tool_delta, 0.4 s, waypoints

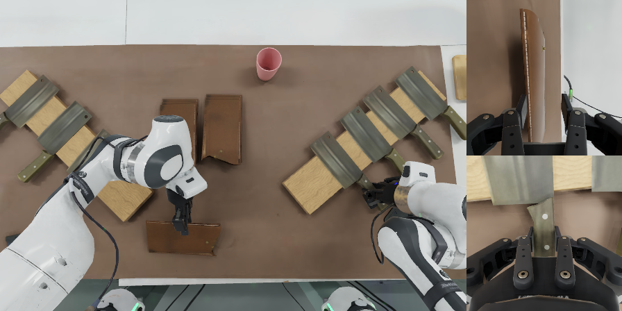R 436 825 -9, -8 99 11, 84 1 55, 31. L -144 781 -120, 1 60 -80, -5 -80 -60, 44. Camera 860, 0 99 12, 100 0 0

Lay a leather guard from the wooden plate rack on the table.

R500500500500500500469 L496499501501498500499
